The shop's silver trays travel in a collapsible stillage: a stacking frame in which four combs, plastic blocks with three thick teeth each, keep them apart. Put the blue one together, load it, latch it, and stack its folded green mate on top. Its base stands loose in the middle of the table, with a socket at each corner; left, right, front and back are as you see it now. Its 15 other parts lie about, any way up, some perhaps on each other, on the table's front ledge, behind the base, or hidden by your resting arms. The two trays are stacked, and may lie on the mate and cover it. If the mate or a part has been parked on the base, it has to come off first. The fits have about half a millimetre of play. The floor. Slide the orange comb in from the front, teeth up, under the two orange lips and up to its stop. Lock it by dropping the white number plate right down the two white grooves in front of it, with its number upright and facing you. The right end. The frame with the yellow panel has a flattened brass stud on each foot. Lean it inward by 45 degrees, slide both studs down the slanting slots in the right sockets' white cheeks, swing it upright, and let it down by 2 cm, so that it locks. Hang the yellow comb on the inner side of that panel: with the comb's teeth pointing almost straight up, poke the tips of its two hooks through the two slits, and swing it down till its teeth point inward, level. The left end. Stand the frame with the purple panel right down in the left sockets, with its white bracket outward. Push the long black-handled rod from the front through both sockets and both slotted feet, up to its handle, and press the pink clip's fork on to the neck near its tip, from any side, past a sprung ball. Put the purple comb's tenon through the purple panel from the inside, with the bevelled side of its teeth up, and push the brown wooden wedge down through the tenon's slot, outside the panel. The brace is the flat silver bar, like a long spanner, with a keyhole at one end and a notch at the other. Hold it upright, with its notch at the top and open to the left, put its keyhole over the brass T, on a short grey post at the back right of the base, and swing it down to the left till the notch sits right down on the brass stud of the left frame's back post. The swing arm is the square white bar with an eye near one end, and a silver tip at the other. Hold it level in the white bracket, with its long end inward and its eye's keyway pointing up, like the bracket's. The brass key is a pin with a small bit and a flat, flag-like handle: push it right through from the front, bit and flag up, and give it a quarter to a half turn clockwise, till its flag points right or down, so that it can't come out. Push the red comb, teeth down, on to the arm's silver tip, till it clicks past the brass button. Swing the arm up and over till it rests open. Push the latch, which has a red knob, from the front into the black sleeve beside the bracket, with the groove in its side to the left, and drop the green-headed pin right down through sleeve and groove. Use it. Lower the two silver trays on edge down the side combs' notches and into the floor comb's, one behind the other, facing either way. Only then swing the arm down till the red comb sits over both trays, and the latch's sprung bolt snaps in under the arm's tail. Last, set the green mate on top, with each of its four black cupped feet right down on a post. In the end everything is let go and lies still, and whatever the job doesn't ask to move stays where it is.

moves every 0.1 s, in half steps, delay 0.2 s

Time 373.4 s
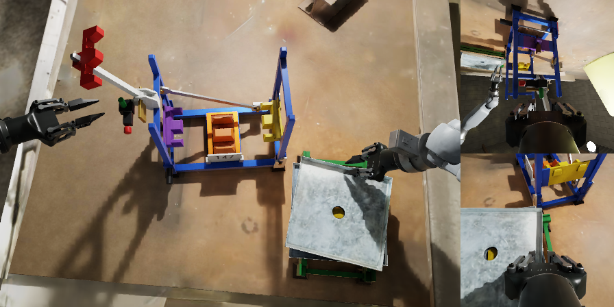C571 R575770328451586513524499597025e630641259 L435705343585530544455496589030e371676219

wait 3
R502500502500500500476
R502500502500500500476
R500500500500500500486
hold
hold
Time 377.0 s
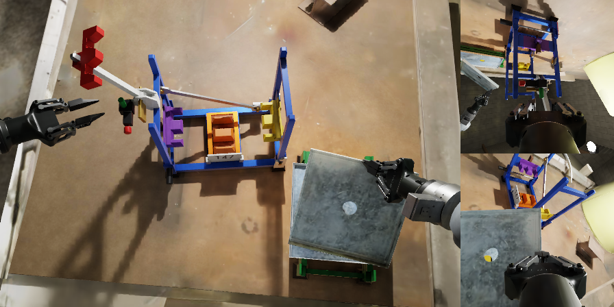C571 R572725320463570562520441578002e648632210 L435705343585530544455496589030e371676219

R395452496534488496499
R380446494538486496499
R376448492538484496499
R374448492538484496499
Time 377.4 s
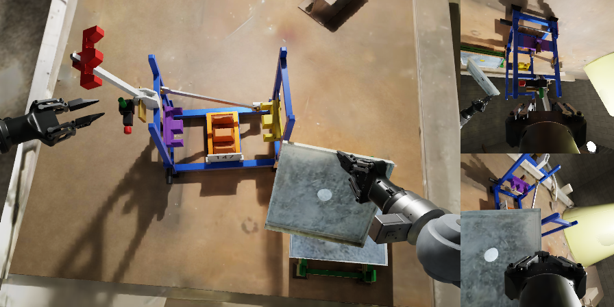C571 R557716322462556574515425565002e647631215 L435705343585530544455496589030e371676219

R377450494538484496499
R372448493538484496499e418478640
R375448494540484495499e399482640
R377450494540484493499
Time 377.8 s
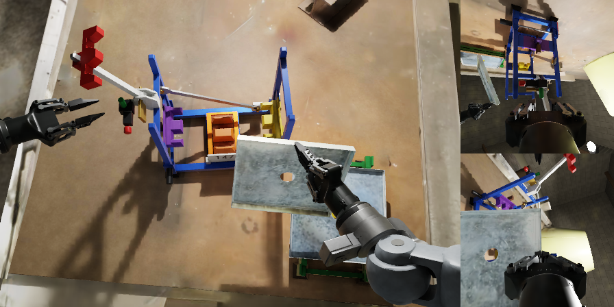C571 R531702323456531584507407537002e637628240 L435705343585530544455496589030e371676219

R387452499536486496499
R401454501532488498499e367458584
R414460502530490497499e366450562
R443476515520492496499
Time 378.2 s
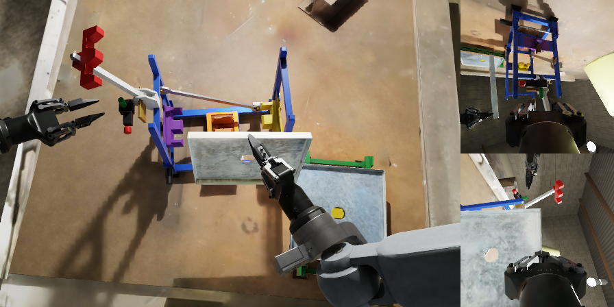C571 R508691323449509586502401511002e616625264 L435705343585530544455496589030e371676219

R471490528508496499499
R492496551e462470500
R493498563e458466499
R495498581
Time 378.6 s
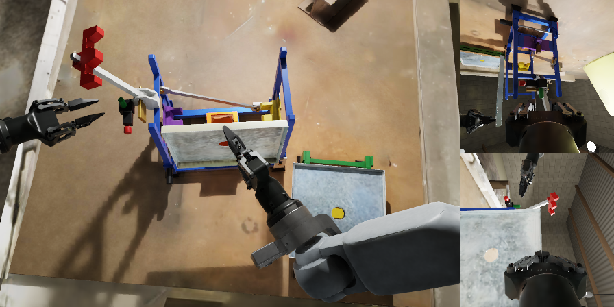C571 R498687326445501584501400501002e600619271 L435705343585530544455496589030e371676219

R496500591
R497498595
R497500593
R499500581
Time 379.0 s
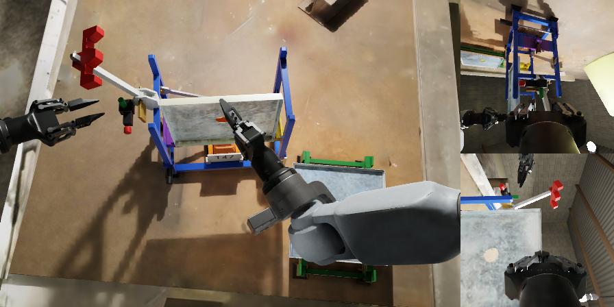C571 R497688342445501584501400501002e594615272 L435705343585530544455496589030e371676219

R500500570
R496500557e509524511
R498500549e516528512
R500496538
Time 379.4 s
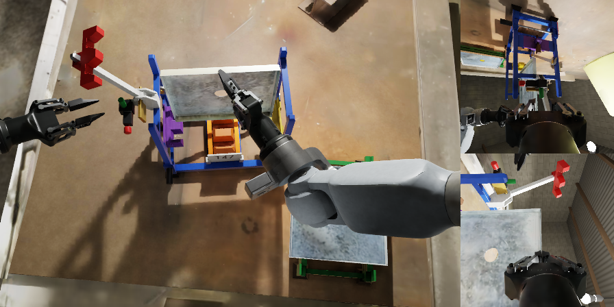C571 R496689356445500584500400501002e591617274 L435705343585530544455496589030e371676219

R499494526
R497496512
R496496504e508508501
R496498502e508508501
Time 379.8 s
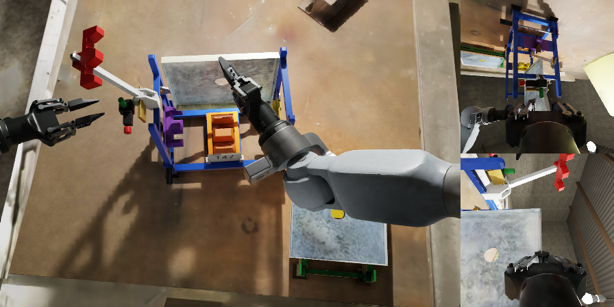C571 R497689363446500584500400500002e593620275 L435705343585530544455496589030e371676219

R498496504
R498496502
R498496502
R498496502
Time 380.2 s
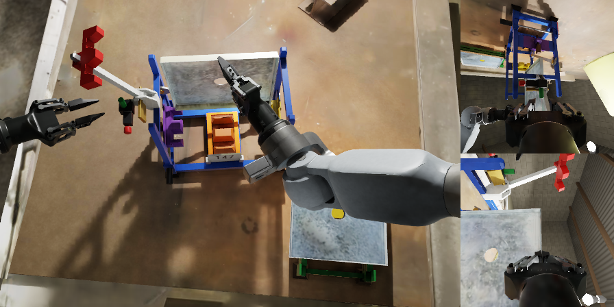C571 R496689363446500584500400500002e594621275 L435705343585530544455496589030e371676219

R498496502
R498496502
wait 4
R500510500
R500518500500498498499
R500520500
R500512500e513516505
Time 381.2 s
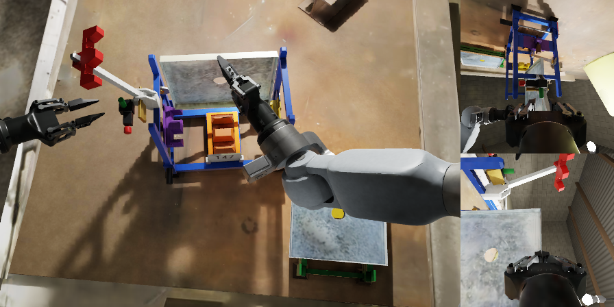C571 R496689363446500584501400500002e594622276 L435705343585530544455496589030e371676219

R500512498498500500499e517520504
R502512502
R500514500496500500499
R500514500
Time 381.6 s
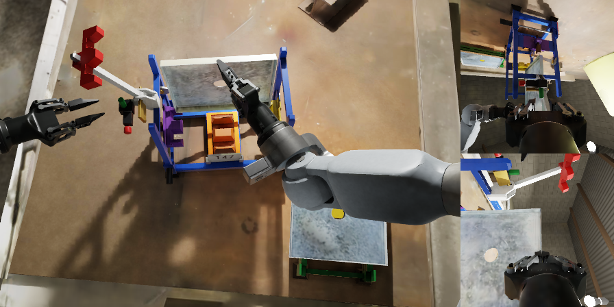C571 R496693363445501583500400501002e595625277 L435705343585530544455496589030e371676219

R500510500
R500504500
Re508508501
Re508508501
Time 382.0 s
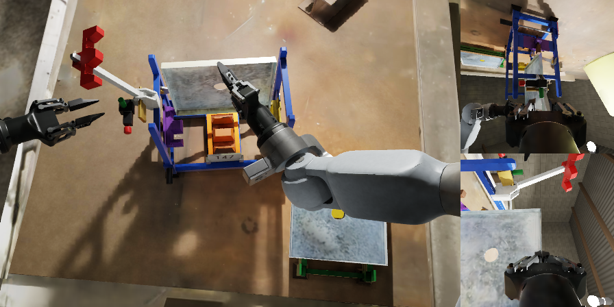C571 R496695363445502583500400502002e595626277 L435705343585530544455496589030e371676219

hold
hold
hold
R500512500
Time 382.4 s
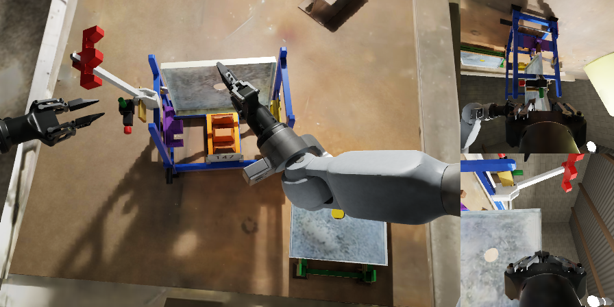C571 R496695363445502583500400502002e596627278 L435705343585530544455496589030e371676219

R500522500
R500528500
R500528500
R500528500
R500528500e505532509
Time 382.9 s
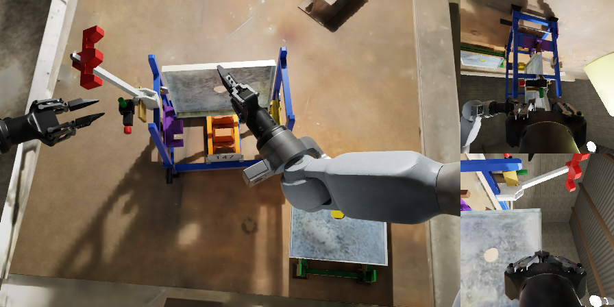C571 R496699363445502583500400502002e596630279 L435705343585530544455496589030e371676219

R500538500e507542511
R502548502
R502552500
R500548500
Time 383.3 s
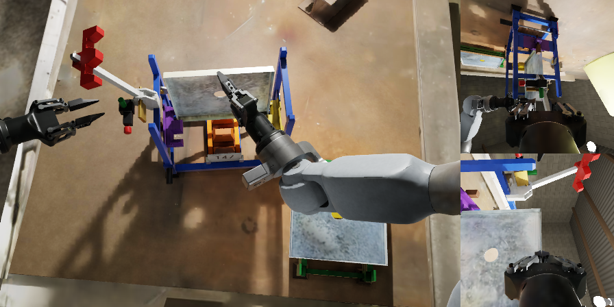C571 R496705363445502583500400502002e596636281 L435705343585530544455496589030e371676219

R500534500
R500522500
R500518498e506524503
R500518498e508526503
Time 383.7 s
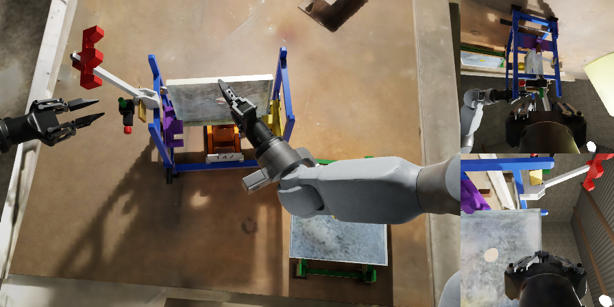C571 R496713363445502583500400502002e595642283 L435705343585530544455496589030e371676219

R500518500
R500516502
R498514500
R498510498
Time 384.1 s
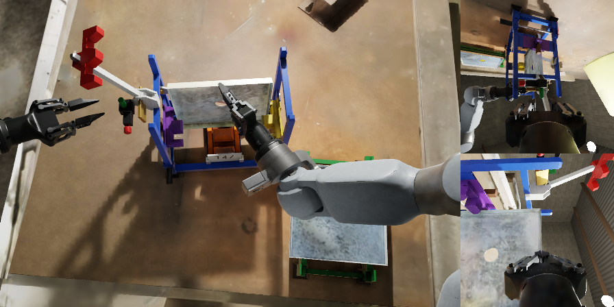C571 R496717363445502583500400502002e596647284 L435705343585530544455496589030e371676219

R498512498
R498514498
R500512498e506518501
R500506498e508512499
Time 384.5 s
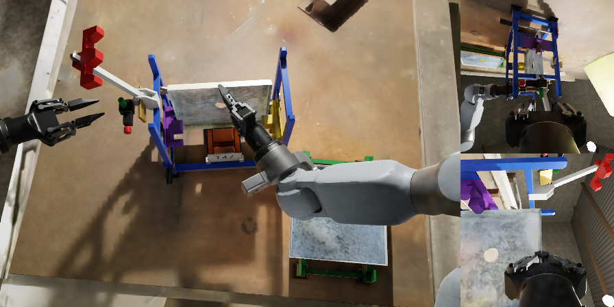C571 R496719363445502584500400502002e595649284 L435705343585530544455496589030e371676219

hold
hold
hold
R500500500500500502520
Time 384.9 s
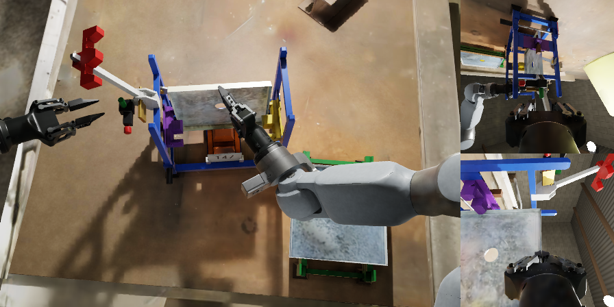C571 R496720363445502583500400502002e596651284 L435705343585530544455496589030e371676219

R500500500500500502520
R500502500498500500516
R500504498
R500504498
R500504496
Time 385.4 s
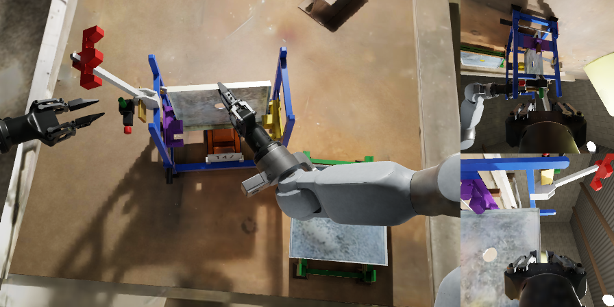C571 R496720363445501584500400502021e596651284 L435705343585530544455496589030e371676219

R500506496
R508506483
R515504472
R525506457
R530506448
R525508457
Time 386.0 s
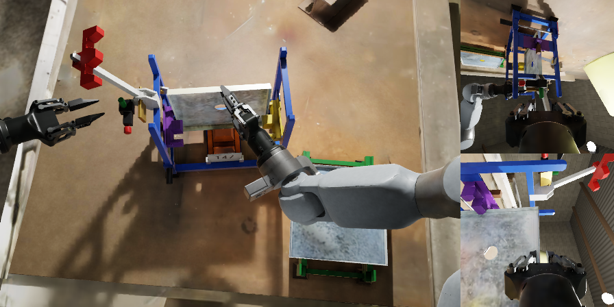C571 R497719361445501584501400502021e598650284 L435705343585530544455496589030e371676219

R516506468
R508504483
R503506492
R502504496
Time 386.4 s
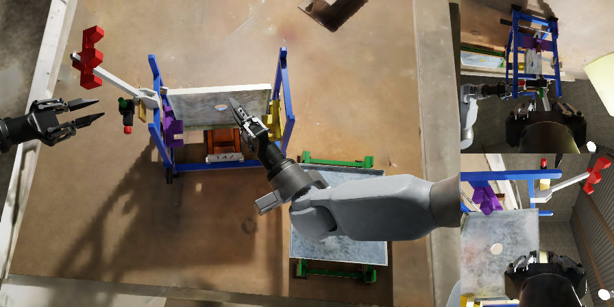C571 R502719353445501584501400502021e603649281 L435705343585530544455496589030e371676219

R502504496
R502504498
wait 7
L505520491494500499491
L510538483486502500491
L525576469472504499493
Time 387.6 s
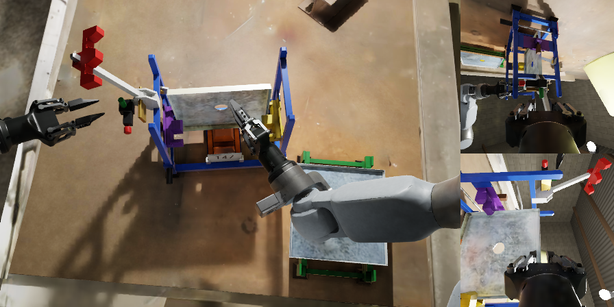C571 R503720353445502583500400502021e603649281 L435705343585530544455496589030e371676219

L536598462462506500500
L547612456460508499500e506344590
L551612456462508498500e526346622
L571626450459508497500e541402632
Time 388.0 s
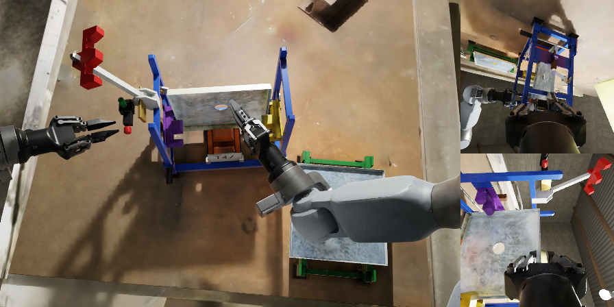C571 R503720353445502583500400502021e603649281 L441720337587536534458516589021e371666225

L572628441459508497500
L561596451469504495500
L555576457475504495500
L556558465477502493500
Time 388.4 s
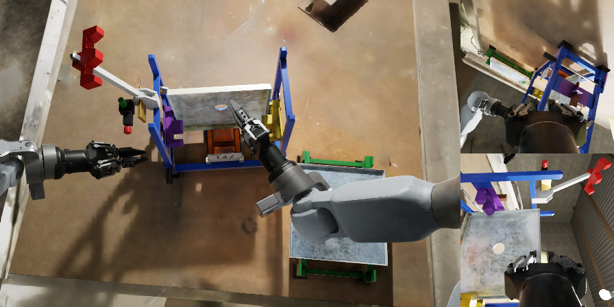C571 R503720353445502583500400502021e603649281 L454743327589540520463541583021e377648247

L561546473479500490500
L577530483480498486500
L591524483478496484500
L609524481472494481500
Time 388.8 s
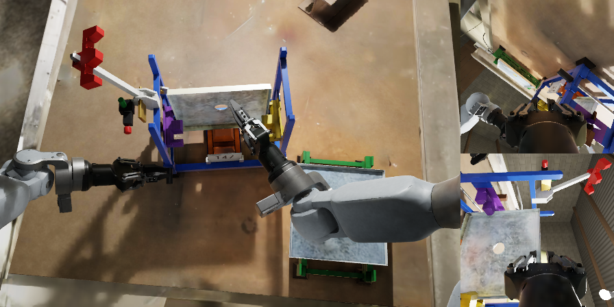C571 R503720353445502583500400502021e603649281 L466754321592537514466556575021e383652259

L620528474465494480500
L625536465461494480500
L624536461461492480500e541566544
L622538456460490483500e538570534
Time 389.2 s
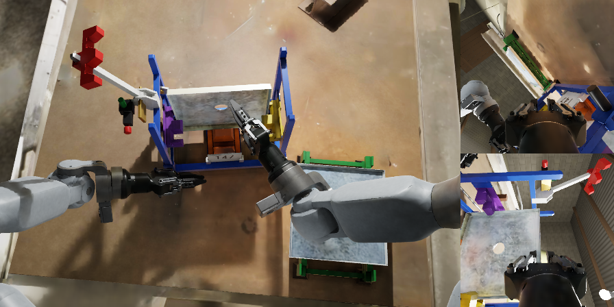C571 R503720353445502583500400502021e603649281 L489759318596526513471576559021e391660271

L622534456458488483500
L619530452458490483500
L617530448456490485500
L595526453463492490500
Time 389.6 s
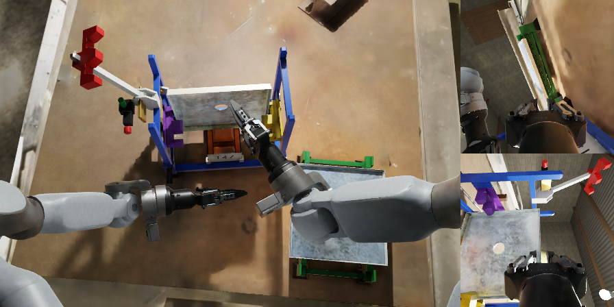C571 R503720353445502583500400502021e603649281 L514766311597518515478593531021e400673278

L579518455469496492500
L551514470479496494500
L537510476485498496500e510528499
L517506490494498499500e502516496
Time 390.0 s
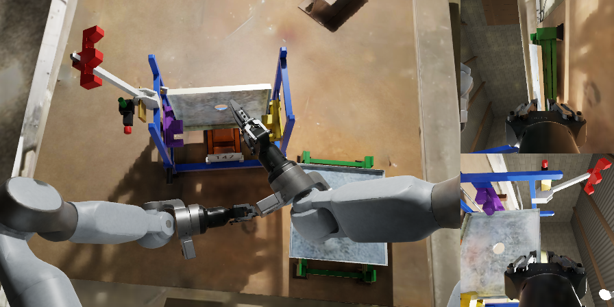C571 R503720353445502583500400502021e603649281 L532772302597515517484599506021e408683282

L507500495
hold
hold
hold
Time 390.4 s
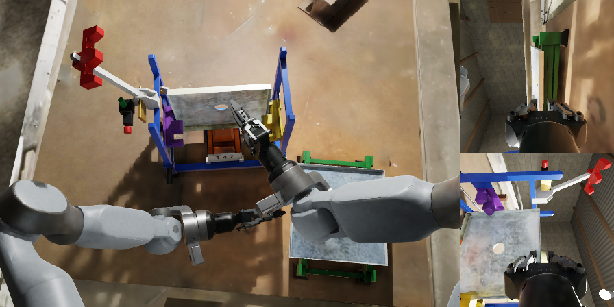C571 R503720353445502583500400502021e603649281 L535773300597514517485599501021e409686282

L508502503
L515504506
L523504507
L529506507
L531506506
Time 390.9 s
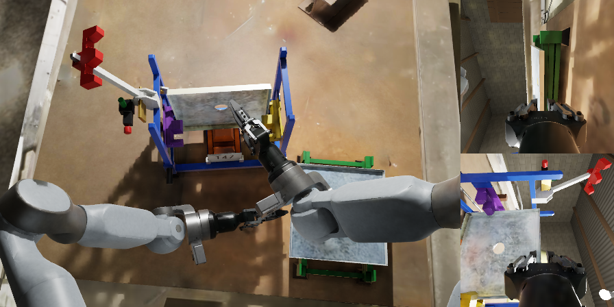C571 R503720353445502583500400502021e603649281 L537773301597514517485599501021e411687283

L525506505
L519504506
L510504503
L508504503
